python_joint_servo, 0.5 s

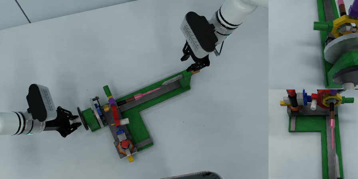R joints 64 73 -137 -54 -71 -76 -261, 382 -178 202, -9 32 -94, 99 15 -4, 28. L joints -34 -91 118 44 78 65 -86, 334 172 66, 1 -57 -82, -98 -15 9, 17. Camera 112 49 1063, 26 -7 -96, -26 -97 0
right.servo_j([1.111, 1.275, -2.398, -0.934, -1.244, -1.321, -4.562])
right.gripper.move(0.028)
left.servo_j([-0.588, -1.585, 2.058, 0.771, 1.361, 1.131, -1.502])
left.gripper.move(0.017)

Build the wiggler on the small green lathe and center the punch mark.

left.servo_j([-0.592, -1.575, 2.094, 0.779, 1.328, 1.110, -1.503])
left.gripper.move(0.000)
